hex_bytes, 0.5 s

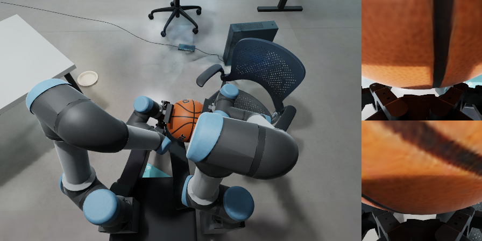R 153 960 530, -20 98 -7, 26 13 96, 85. L -68 964 602, 32 89 33, -22 41 -88, 85. Camera 1622, 0 86 51, 100 0 0

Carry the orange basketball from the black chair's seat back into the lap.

8D070F85B85781A7CD00274090F7517C57DD7B7001
